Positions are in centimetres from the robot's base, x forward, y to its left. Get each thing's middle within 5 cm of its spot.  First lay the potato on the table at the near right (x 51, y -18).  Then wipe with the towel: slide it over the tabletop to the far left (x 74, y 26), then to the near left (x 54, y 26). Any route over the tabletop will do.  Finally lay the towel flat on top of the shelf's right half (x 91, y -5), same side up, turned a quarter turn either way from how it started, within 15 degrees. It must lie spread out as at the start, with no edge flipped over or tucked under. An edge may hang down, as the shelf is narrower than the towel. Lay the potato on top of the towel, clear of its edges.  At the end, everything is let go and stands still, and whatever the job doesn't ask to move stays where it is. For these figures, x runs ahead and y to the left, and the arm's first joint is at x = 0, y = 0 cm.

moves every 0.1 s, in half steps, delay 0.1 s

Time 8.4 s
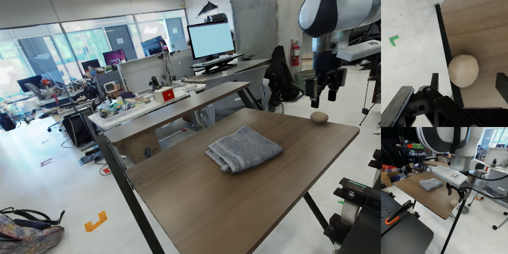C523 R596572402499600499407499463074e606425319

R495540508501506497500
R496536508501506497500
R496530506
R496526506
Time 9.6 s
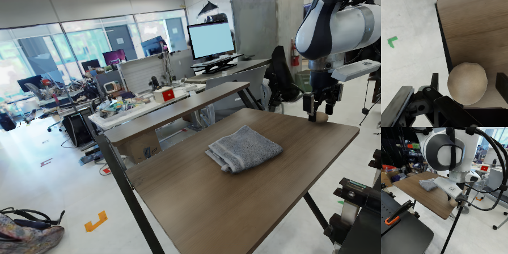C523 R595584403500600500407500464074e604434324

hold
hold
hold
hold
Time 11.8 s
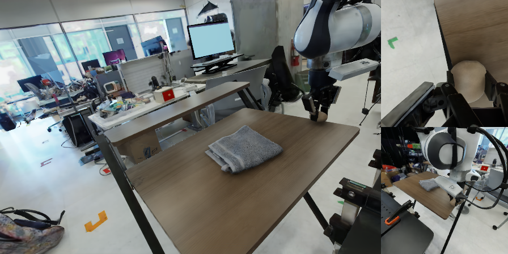C523 R595582404500600500406500466040e604433323

R494388466499510498490
R488390449499514498490
R481416430499526498490
R476442415499538498490
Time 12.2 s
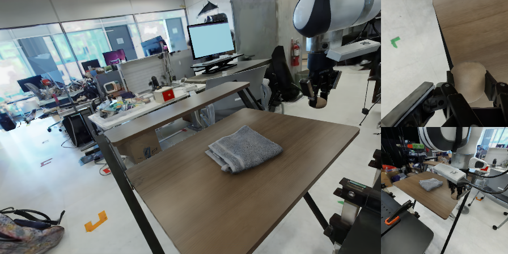C523 R593569404500600500404500471040e604425318

R476474409499546498490
R475498407500552500490
R477526419503538501490
R480544433503526501490
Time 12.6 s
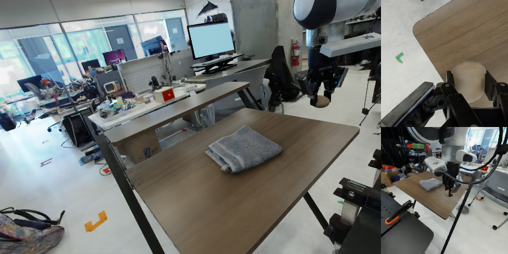C523 R589566394501600498400501491040e601419313

R489536453504514501490
R493540469505508502490
R494544479505506502490
R493544481505504502490
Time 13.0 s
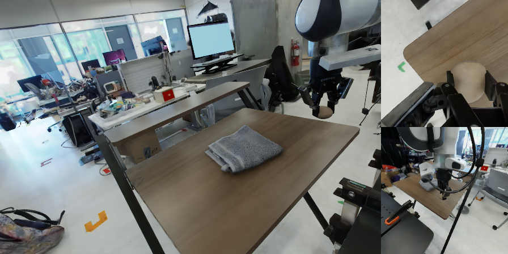C523 R587572387502600497400501498040e599420312

R492542484505504502490
R493536488505504502490
R493528492505504502490
R494524496504504505490
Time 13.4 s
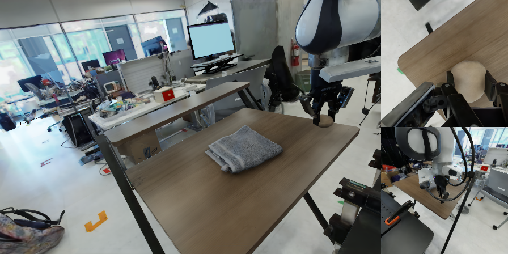C523 R587578385502600498400502498040e597424315

R496520499504504505490
R494520502504502505490
R495520504506502504490
R495518504505502502490
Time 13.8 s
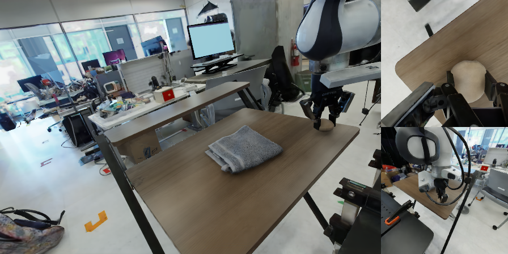C523 R587581384502600497400502499040e597425316

R495514504
R493508505
R493504505506502504490
R493502505506502504490
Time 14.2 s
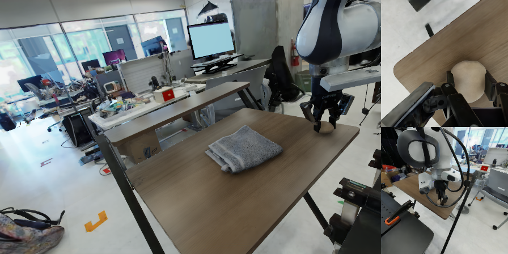C523 R587583384502600498400502499040e597427317

R493502505504502505490
hold
hold
hold
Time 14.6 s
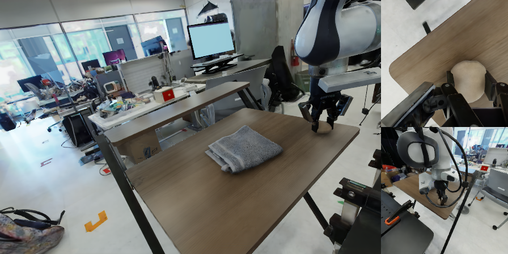C523 R586583385501600499400501501040e597427317

hold
R501498497
R501498496
R501498496
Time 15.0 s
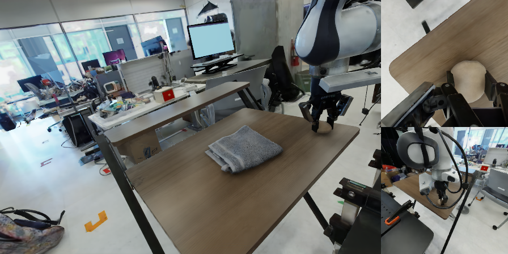C523 R586583385500600499400500500040e597427317

R501498496
R501498496
R501498497
R501498497500500500530
R499496498500500500530
R499496498500500500530
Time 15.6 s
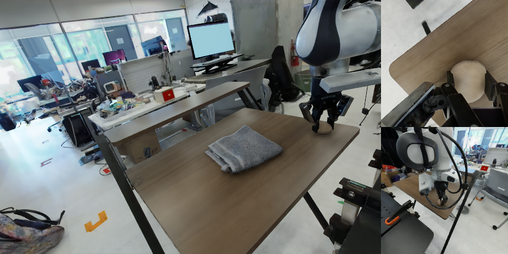C523 R586584385500600499400500500043e597427317

R500496500500500500523
R500496500500500500515
R500496500500500500506
hold
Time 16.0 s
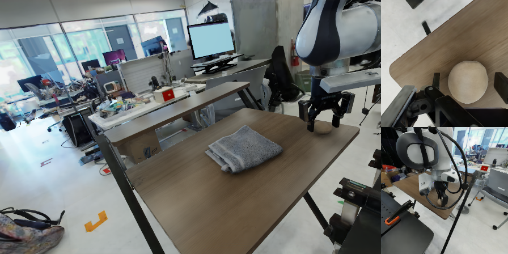C523 R586584385500600499400500500070e597427317

hold
hold
hold
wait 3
R501472497499500498518
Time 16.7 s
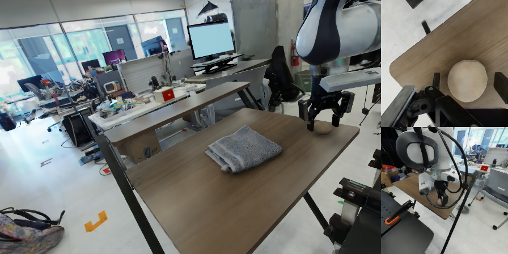C523 R586583385500600500400500500070e597426317

R499442498499502498518
R497416497499502498516
R495400491497504499507
R477402483495510498500
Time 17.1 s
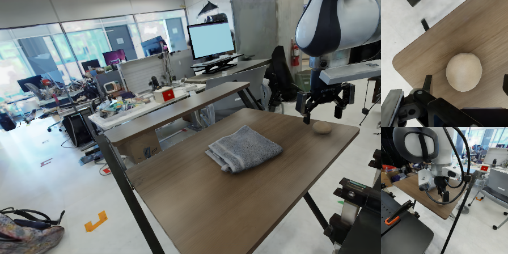C523 R585577386499600501400499500088e598423314

R463410475493514498500
R444434467492520496500
R430454464490522495500
R425470463490524495500
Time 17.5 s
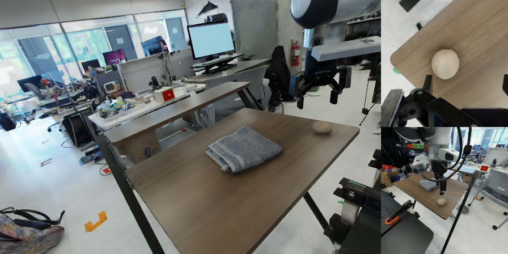C523 R578564384497600499400497506088e598415306

R423480468492524495500
R425482474492524495500
R422482477492524495500
R419480482492526495500
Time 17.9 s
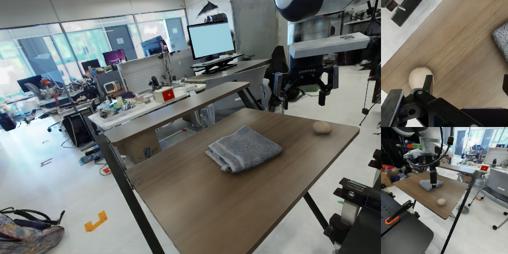C523 R565560378496600495401497516088e594413302

R417478483492526495500
R415478484492526496500
R415478484492526496500
R421480486492526496500
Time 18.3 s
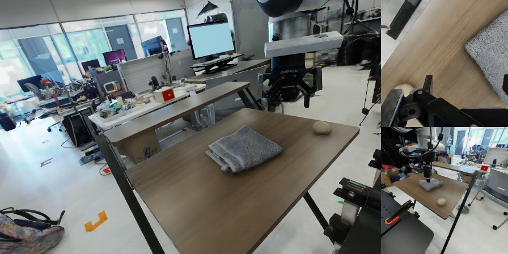C523 R552557373495600493404497527088e591412299

R428484488492524496500
R437488491492520496500
R459494498494516496500
R466498500494514496500
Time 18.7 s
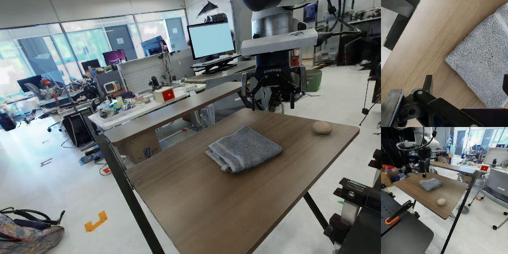C523 R542554370494599491406498535088e588412297

R470500500495514498500
R468502501495512498500
R468502501495512498500
R470502500494510496500
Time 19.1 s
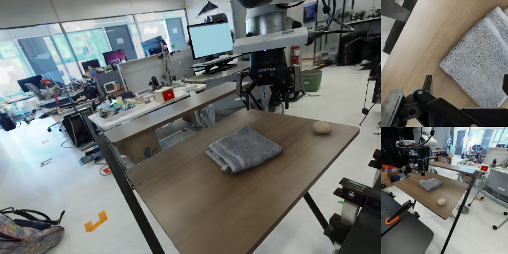C523 R538553369493599490408498539088e587412296

R471504502496510495500
R471504502496510495500
R471506502496510495500
R478508504496508495500
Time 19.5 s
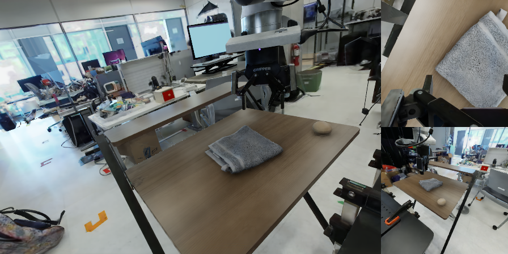C523 R535551368493599489409498541088e587412295

R483510506496506495500
R488512509496506495500
R490512508496506495500
R491514510497506497500
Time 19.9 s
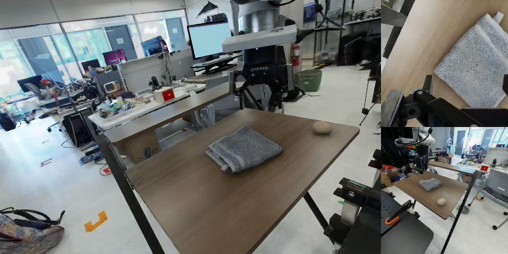C523 R534551368493599489409498542088e586412295

R491514510497506497500
R493512509499504496500
R495510508
R498506505
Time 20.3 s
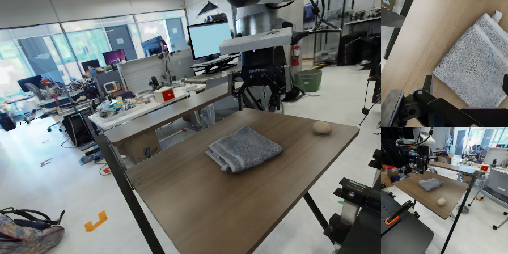C523 R533552368494599488410500544088e585414296

hold
hold
R504496499
R504496499
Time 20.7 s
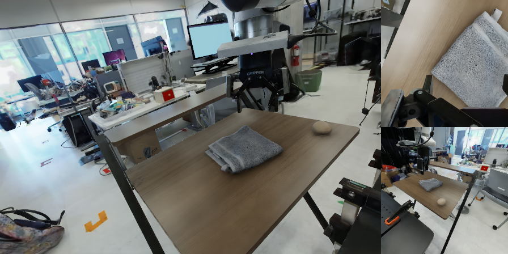C523 R532553369494599488410500544088e584415297

R503496497
R503496497
R503496497
R503496497
R503496497
R503496497
R497524492494498502460
R493552488489498506460
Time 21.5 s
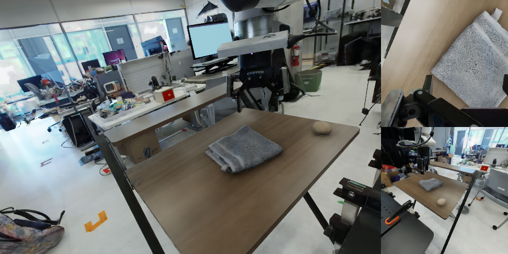C523 R533553369495599488410501544087e584415297

R488580483484496508460
R482602485481494511460
R481610494483494511465
R480606503487496511474
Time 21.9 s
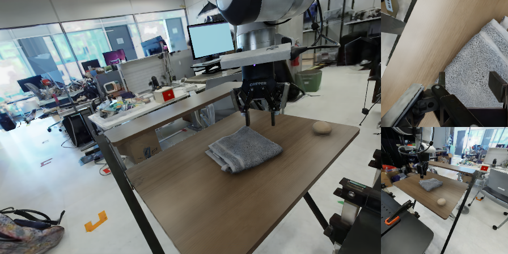C523 R533561365494598481410502543054e582419300

R477584508491496510483
R477572513495498510492
R478560514497498510500
R479554514499498509500
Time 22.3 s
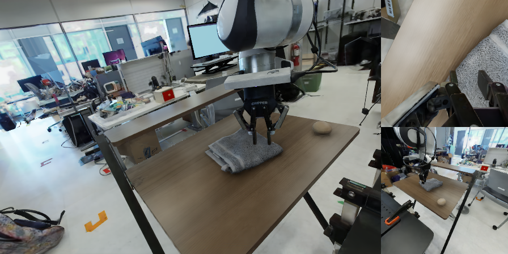C523 R533573364493597476409504542032e580426305

R482548515501500508500
R482544515501500508500
R482540515503500508500
R484538514503500508500
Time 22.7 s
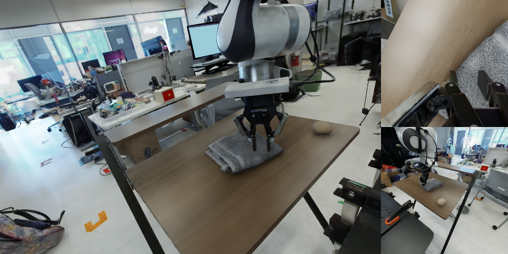C523 R532578364493597475409504542032e578430307

R484538514503500509500
R483538512502500510500
R485536512501500508500
R486530514501500508468
